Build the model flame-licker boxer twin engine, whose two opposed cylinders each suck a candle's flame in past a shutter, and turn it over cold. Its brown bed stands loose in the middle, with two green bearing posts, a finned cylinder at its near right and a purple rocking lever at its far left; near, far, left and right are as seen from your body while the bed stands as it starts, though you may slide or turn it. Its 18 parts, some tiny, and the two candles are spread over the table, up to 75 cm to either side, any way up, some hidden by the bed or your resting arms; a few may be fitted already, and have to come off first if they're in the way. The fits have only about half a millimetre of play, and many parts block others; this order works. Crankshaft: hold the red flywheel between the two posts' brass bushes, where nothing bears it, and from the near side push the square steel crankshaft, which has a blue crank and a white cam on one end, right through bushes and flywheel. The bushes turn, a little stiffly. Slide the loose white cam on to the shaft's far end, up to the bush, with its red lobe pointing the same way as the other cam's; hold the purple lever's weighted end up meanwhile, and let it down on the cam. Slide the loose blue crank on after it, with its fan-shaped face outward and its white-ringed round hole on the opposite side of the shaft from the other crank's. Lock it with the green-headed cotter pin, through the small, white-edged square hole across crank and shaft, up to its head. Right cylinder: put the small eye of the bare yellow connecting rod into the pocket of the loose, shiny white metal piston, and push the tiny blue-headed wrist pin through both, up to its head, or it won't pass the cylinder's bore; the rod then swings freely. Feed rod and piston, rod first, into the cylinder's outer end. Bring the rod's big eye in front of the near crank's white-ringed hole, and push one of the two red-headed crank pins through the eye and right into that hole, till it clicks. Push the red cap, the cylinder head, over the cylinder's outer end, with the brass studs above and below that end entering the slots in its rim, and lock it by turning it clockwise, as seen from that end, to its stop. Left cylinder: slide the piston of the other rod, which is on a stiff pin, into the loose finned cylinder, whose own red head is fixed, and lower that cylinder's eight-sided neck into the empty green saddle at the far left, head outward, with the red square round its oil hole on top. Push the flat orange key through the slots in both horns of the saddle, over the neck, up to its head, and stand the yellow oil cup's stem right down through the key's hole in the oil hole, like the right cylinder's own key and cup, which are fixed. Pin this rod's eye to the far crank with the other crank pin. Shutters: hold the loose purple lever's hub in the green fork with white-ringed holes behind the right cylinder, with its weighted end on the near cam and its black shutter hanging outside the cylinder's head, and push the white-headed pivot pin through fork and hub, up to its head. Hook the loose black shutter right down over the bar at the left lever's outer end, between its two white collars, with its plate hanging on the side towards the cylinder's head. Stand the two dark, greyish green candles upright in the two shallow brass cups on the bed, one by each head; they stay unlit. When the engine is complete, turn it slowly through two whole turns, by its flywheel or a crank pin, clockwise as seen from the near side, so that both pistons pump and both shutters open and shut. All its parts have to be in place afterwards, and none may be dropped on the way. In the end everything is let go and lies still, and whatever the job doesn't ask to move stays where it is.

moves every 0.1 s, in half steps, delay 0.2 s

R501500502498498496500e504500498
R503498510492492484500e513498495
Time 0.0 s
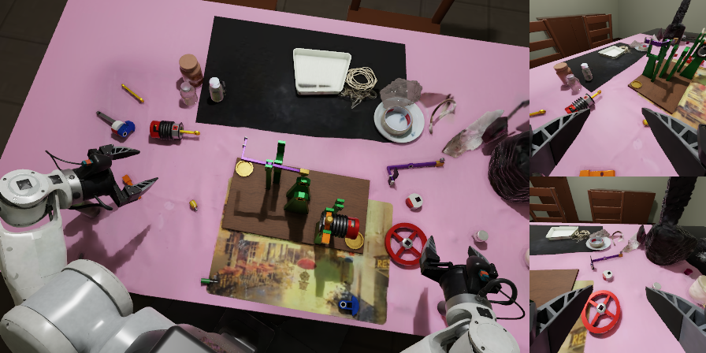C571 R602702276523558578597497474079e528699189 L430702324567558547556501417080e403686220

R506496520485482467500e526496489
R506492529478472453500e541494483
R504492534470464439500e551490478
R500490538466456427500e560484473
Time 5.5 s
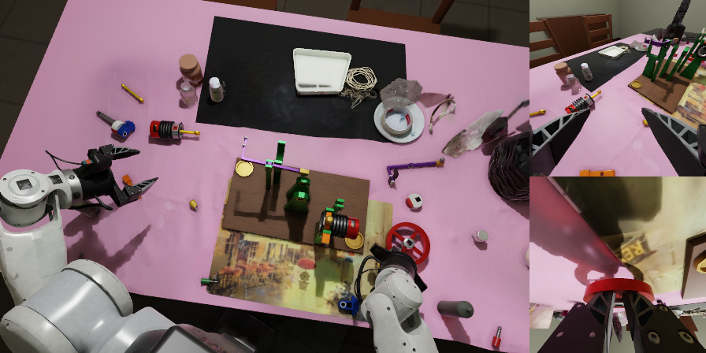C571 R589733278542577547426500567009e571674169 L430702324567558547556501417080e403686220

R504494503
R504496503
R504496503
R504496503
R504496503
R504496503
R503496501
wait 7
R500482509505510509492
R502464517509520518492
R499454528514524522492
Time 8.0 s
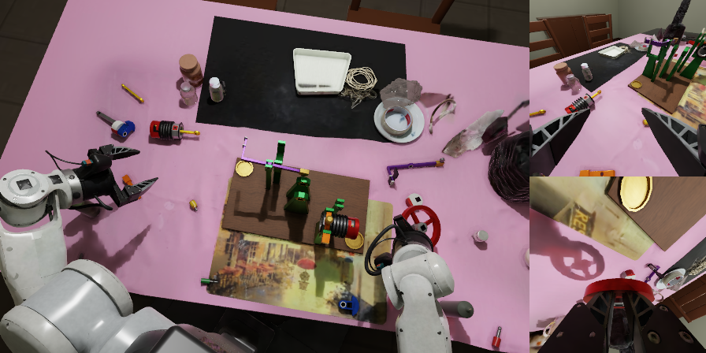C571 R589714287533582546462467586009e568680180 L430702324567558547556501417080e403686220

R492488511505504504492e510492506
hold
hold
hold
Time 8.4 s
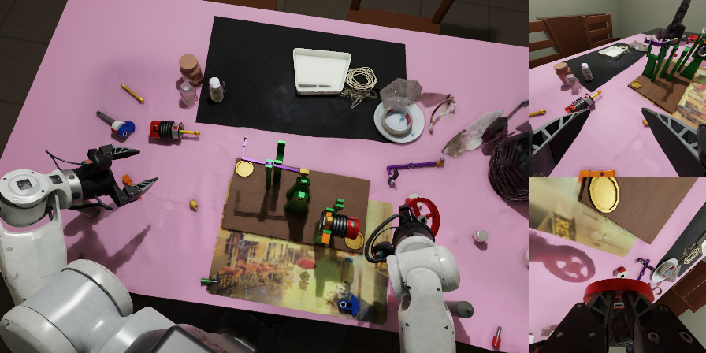C571 R588711289532582547469462587009e569680183 L430702324567558547556501417080e403686220

R495498507502498504492e504498503
R480490522505496506492e509494509
R461480538510494511492e516486517
R441468556516492517492e525478525
R430454564520492521492e530470532
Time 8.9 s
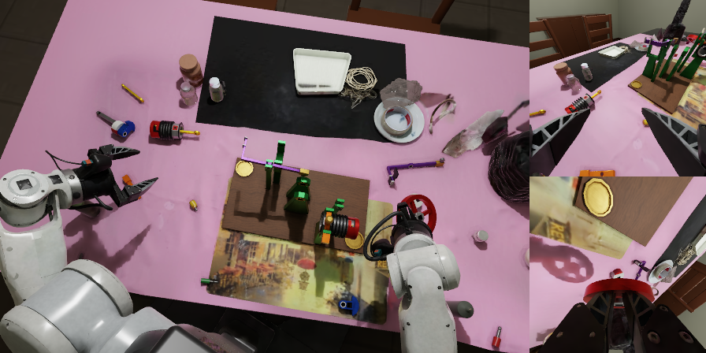C571 R583709293526582551469457585009e571678185 L430702324567558547556501417080e403686220

R422446566519492524492e535462536
R418440563518492526492e538452539
R422436557518496526492e541444539
R437438547514502527492e541436535
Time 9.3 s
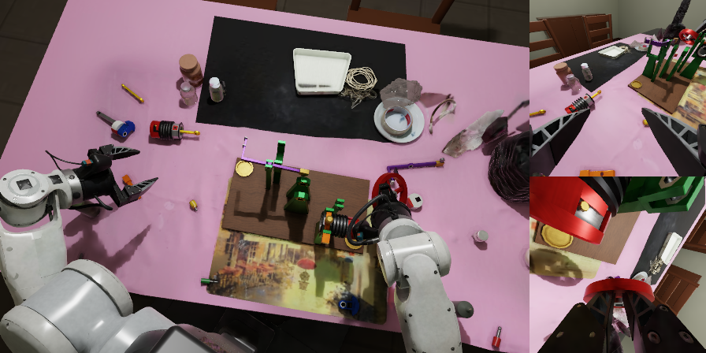C571 R567703304509579561474443578009e576673190 L430702324567558547556501417080e403686220

R447442537509506527492e540430533
R467446528508514523492e538424530
R487454518503520519492e534422523
R505462509499524516492e531420515
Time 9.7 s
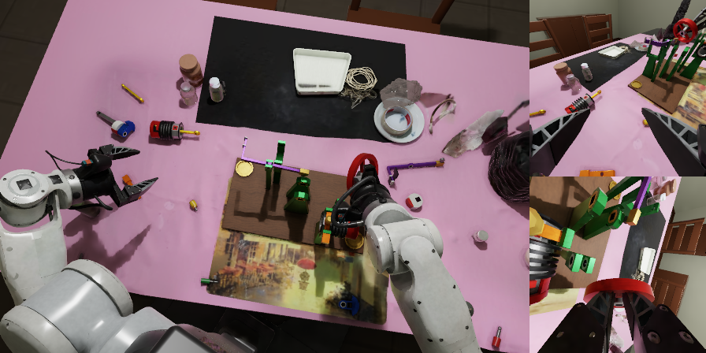C571 R552693312494575566490433574009e583661197 L430702324567558547556501417080e403686220

R524466503498528514492e525422509
R543472496496534509492e522424502
R558476490494536505492e517428498
R562478485495536503492e512434493
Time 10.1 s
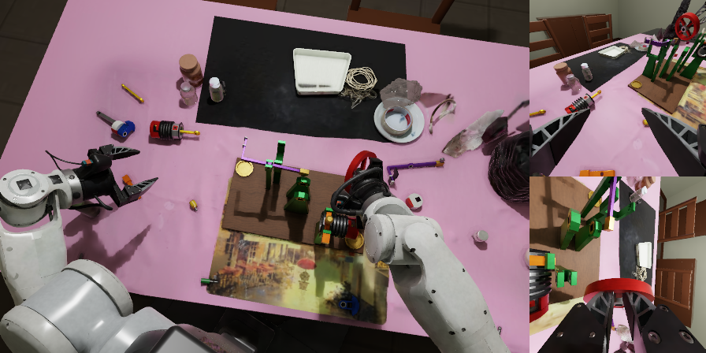C571 R554689312497576564518437576009e589645200 L430702324567558547556501417080e403686220

R568480480496536500492e510442488
R562484476496530500492e507452487
R552486479496526500492e505462488
R542488485497520499492e503472492
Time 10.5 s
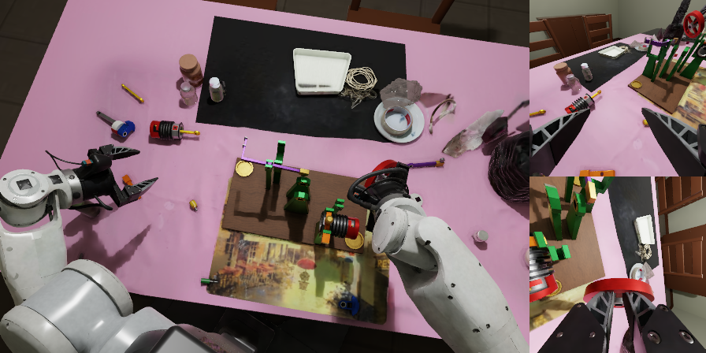C571 R565688307510580559538442572009e591634199 L430702324567558547556501417080e403686220

R526490493499512498492e502484495
R514494497e501492497
R504498500
hold
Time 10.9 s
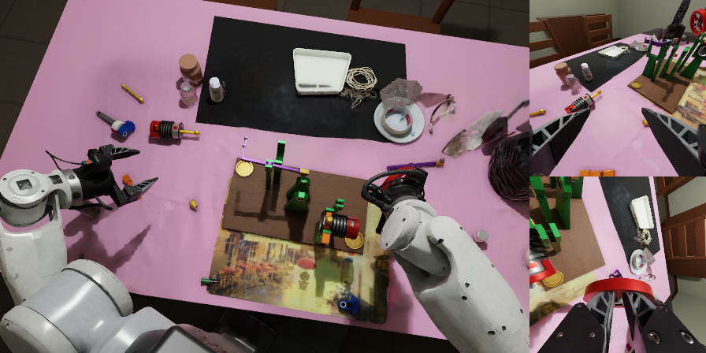C571 R570687304516581556544443569009e592630197 L430702324567558547556501417080e403686220

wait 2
R499500503e500500500
R490498507502498504492e499498503
R477494512505494506492e500498504
R463490520508492507492e499496507
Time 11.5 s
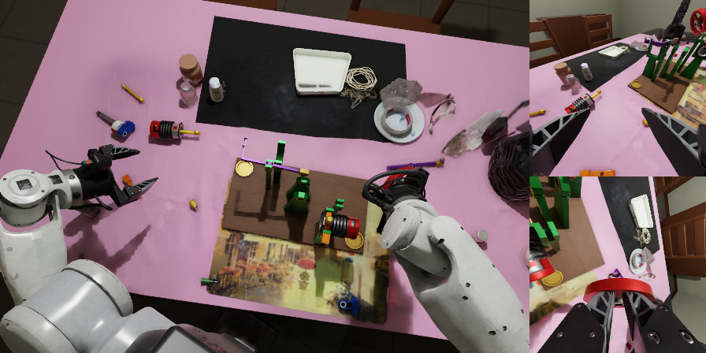C571 R570687305515581557545443569009e592629197 L430702324567558547556501417080e403686220

R451490523510492511492e498496513
R440486527512492514492e498496517
R433482528513492516492e498494517
R425476530515492519492e497494520
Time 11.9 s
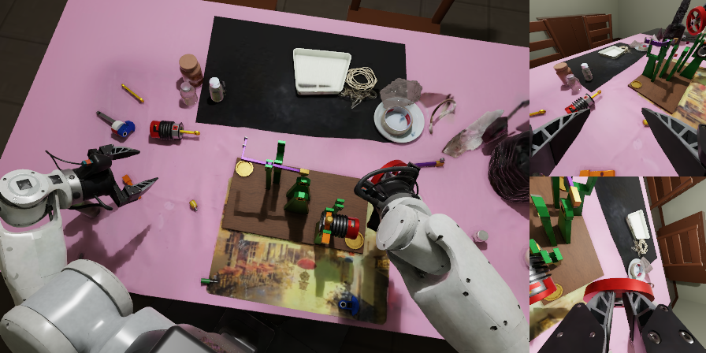C571 R562684309506578563547442567009e591628199 L430702324567558547556501417080e403686220

R421472530516492521492e497492520
R420470528515494524492e496492522
R422468527516498526492e496490522
R426466527516502526492e495490525
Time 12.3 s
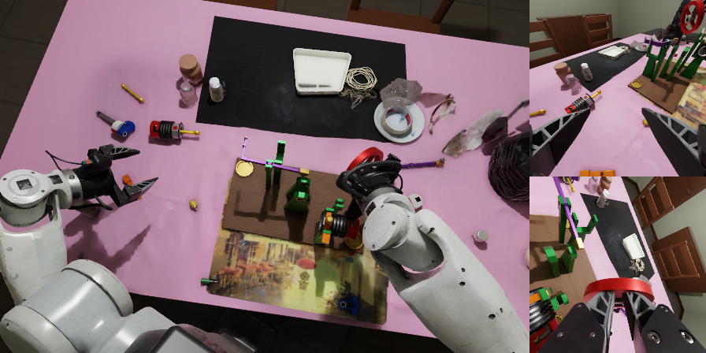C571 R549680314494571570552443563009e591627202 L430702324567558547556501417080e403686220

R429466524514504527492e495488525
R434466521513508529492e495488525
R444468518510512528492e494488523
R456474514508516528492e492488524
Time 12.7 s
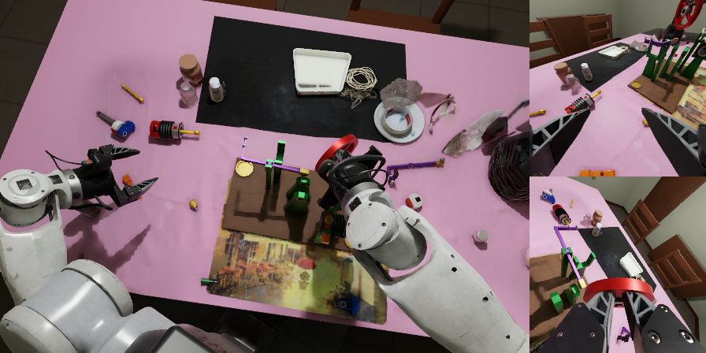C571 R533672320482559579568450553009e590625207 L430702324567558547556501417080e403686220

R465480511504518525492e492486524
R474488507501522524492e492486524
R481494503498524522492e492486523
R489502497494524519492e492488523
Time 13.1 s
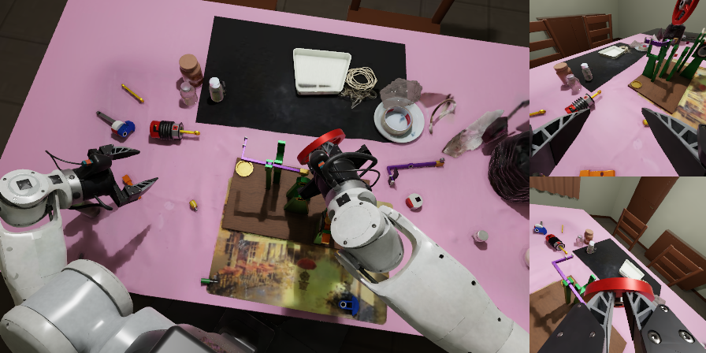C571 R528668322484553583584463540009e589623211 L430702324567558547556501417080e403686220

R498508492492526515492e492488520
R504516486491526514492e492488520
R506520481489526510492e491488518
R509522479488526507492e491488518
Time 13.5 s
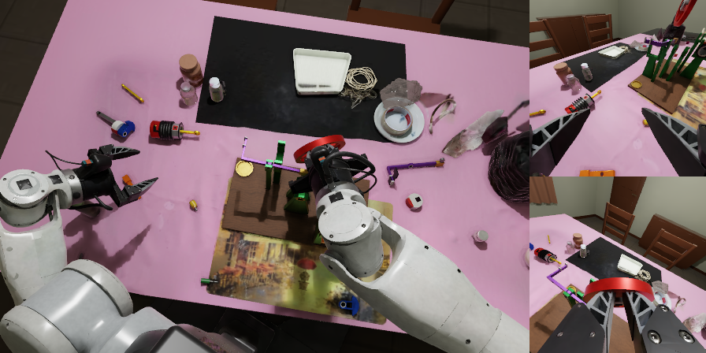C571 R528671321494557582594476523009e587620215 L430702324567558547556501417080e403686220

R508522477488522504492e491490518
R509522475488518504492e493490513
R508520477489516501492e494492510
R509514482491514500492e494494510
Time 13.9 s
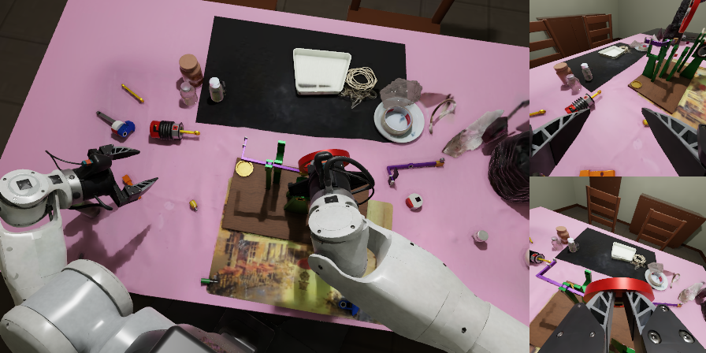C571 R532676315506564576598481508009e586618218 L430702324567558547556501417080e403686220

R503510485494510501492e496496509
R500506491e497496504
R496502497e499498503
hold
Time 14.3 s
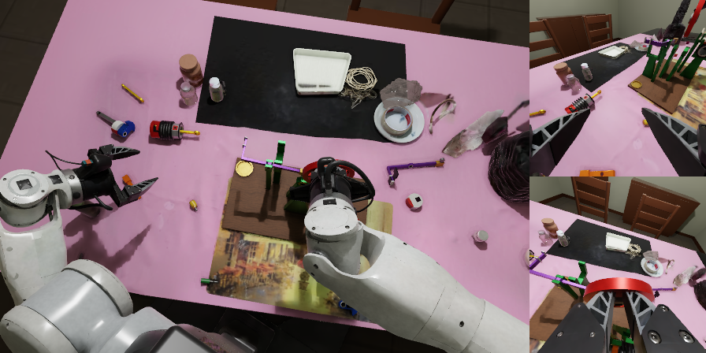C571 R534678312512568572598482500009e585617219 L430702324567558547556501417080e403686220

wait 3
R492500502501502502492e497500506
R481502503505508509492e492502515
R465504502510514515492e487506527
R455512496509518518492e483508536
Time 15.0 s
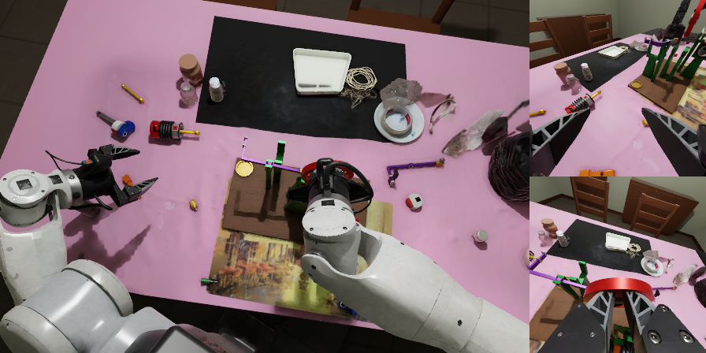C571 R533678313513567573599483498009e585617220 L430702324567558547556501417080e403686220

R451518489506518520492e481510537
R459518487505516518492e483510532
R471516488501510511492e489508522
R485510492e494504510
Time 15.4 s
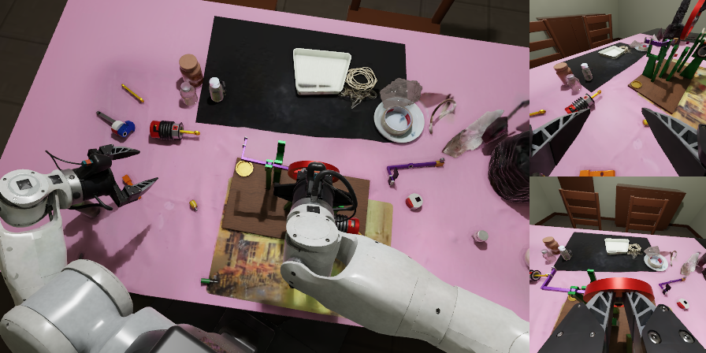C571 R526679312515563576599497483009e582618226 L430702324567558547556501417080e403686220

R495504498
hold
hold
hold
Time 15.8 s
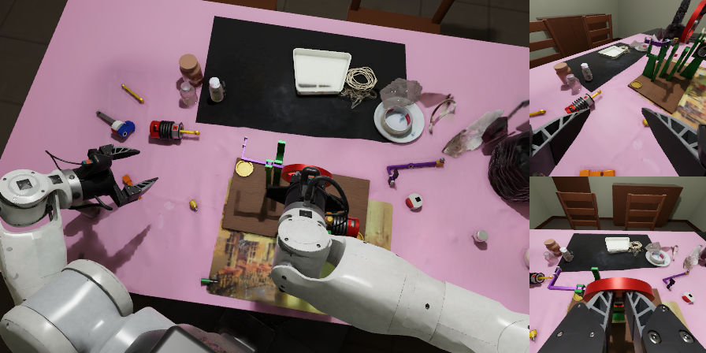C571 R523680311515564575598500481009e580619228 L430702324567558547556501417080e403686220

R498518496499500503492
R497534495498500505492
R499542494
R504534498
R502528499
R500516500e495494507
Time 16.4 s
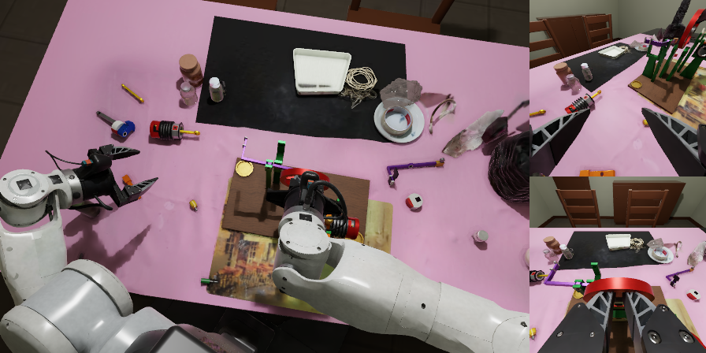C571 R523687310514565575598502481009e581622228 L430702324567558547556501417080e403686220

R497514499e495492507
R499508503
R498510501
R498512501
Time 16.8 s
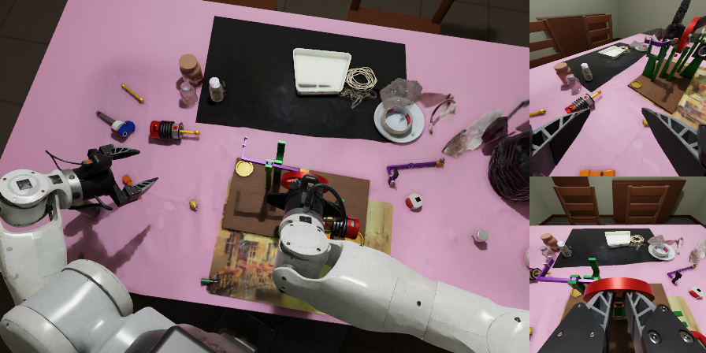C571 R523689310514565575598502480009e580622229 L430702324567558547556501417080e403686220

R498514501
R500514500
R499512498
R499508498
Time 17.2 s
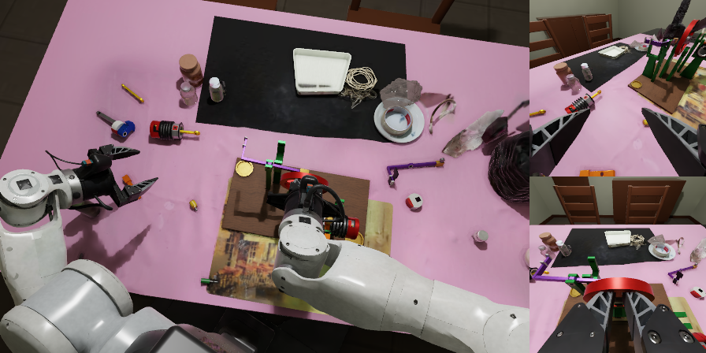C571 R523691311514565575598502481009e580623230 L430702324567558547556501417080e403686220

R498504501e496492505
Re496492505
hold
hold
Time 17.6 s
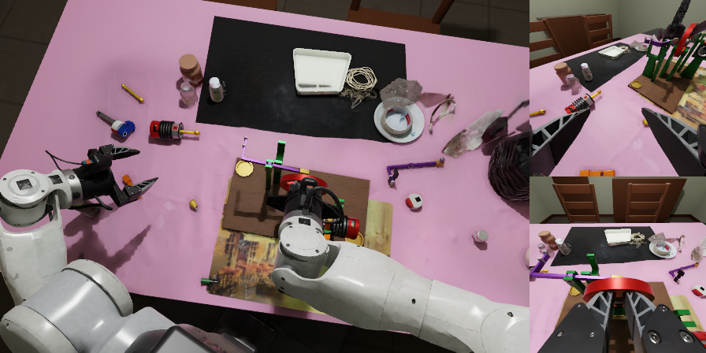C571 R523693310514565575598502481009e580623230 L430702324567558547556501417080e403686220

hold
R500500500
R500504500501498502492
R498508501
R502510499
R502512499
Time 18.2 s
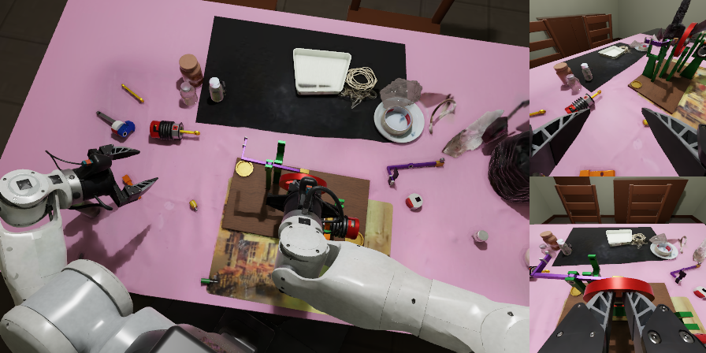C571 R523693311512565575598502482009e580623230 L430702324567558547556501417080e403686220

R499508498
R499506498
hold
hold
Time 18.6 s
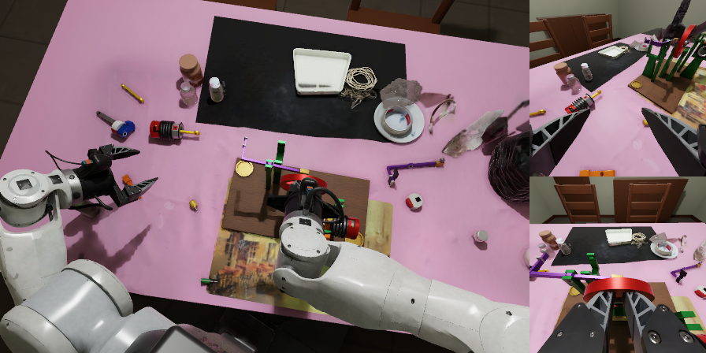C571 R523694311513565575598503481009e580623230 L430702324567558547556501417080e403686220

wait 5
R500506500
R500512500
R500514500
R500514500
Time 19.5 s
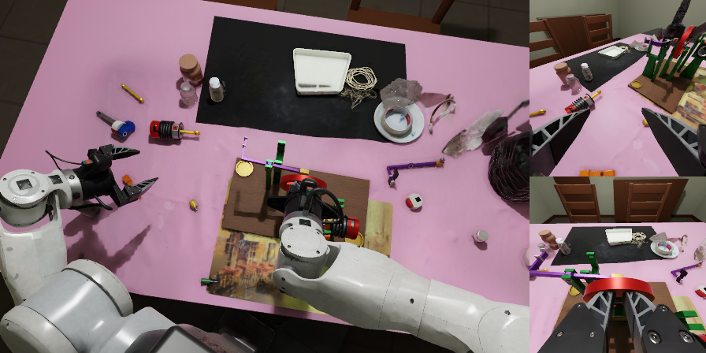C571 R523695310513565575598503481009e580624230 L430702324567558547556501417080e403686220

R500514500
R500512500
R500510500
R500510500
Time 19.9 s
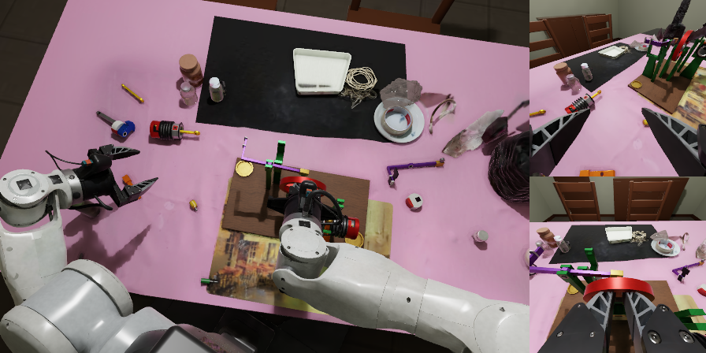C571 R523698310513565575598503481009e579625231 L430702324567558547556501417080e403686220

R500510500
R500510500
R500506500
hold
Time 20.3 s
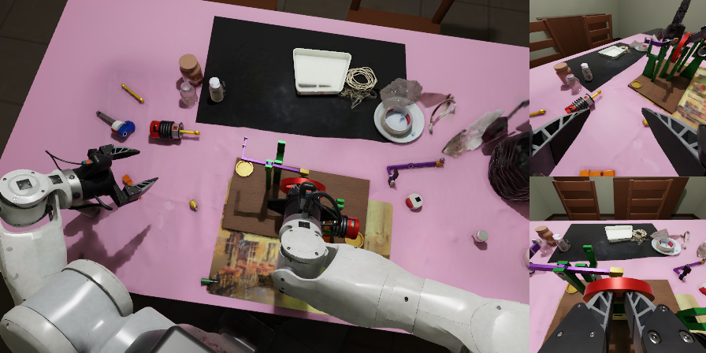C571 R523700310513565575598503481009e579626231 L430702324567558547556501417080e403686220

hold
hold
R498500501
R498502501
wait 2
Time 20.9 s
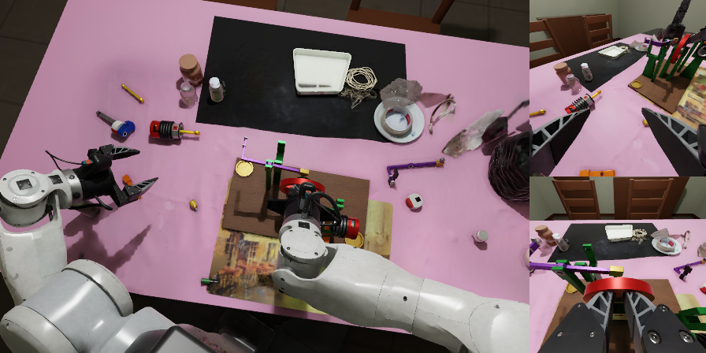C571 R523701310512565575598503482009e579626231 L430702324567558547556501417080e403686221

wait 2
L518498509502506499500e498504514
L562492528507522496500e490512550
L612482550511540494500e483516592
L639476554512550498500e481512623
L633474547513552502500e484502628
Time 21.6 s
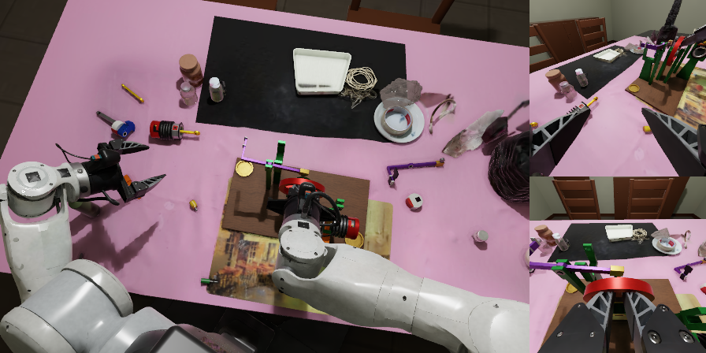C571 R523701310512565575598503482009e579627231 L438701328572555541547503412080e402687227

L605480533510544506500e486492611
L563488521508528507500e493490573
L527496508505512504500e498496530
L506500503
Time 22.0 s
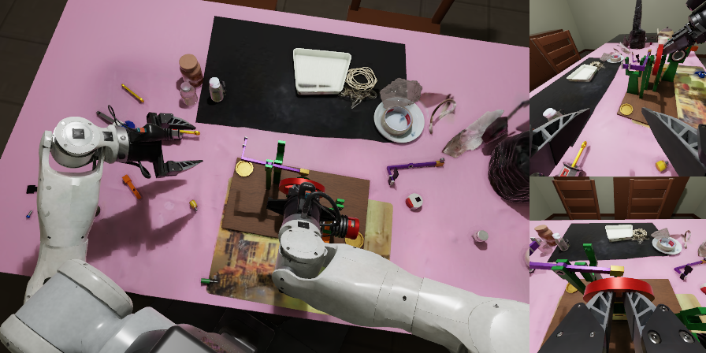C571 R523701310512565575598503482009e579627231 L463696336581555519515512402080e399687249

hold
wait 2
L503502501501502502500e498498505
L512510505503510505500e492492523
L520520512505520513500e483480545
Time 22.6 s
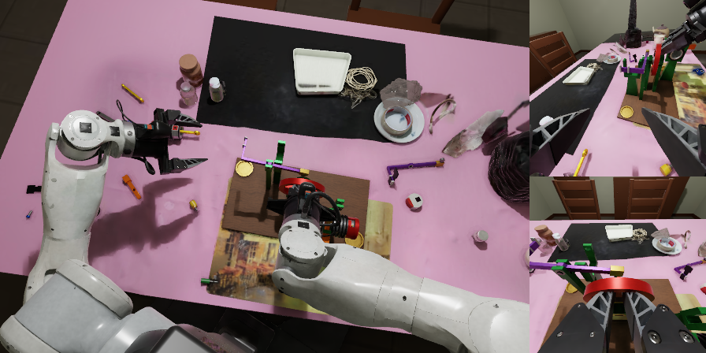C571 R523701310512565575598503482009e579627231 L464696337581556518514512402080e398686253

L522530520508528519500e477468564
L516542526509532527500e472454576
L498554530509534534500e469440582
L471562535510534540500e467426583
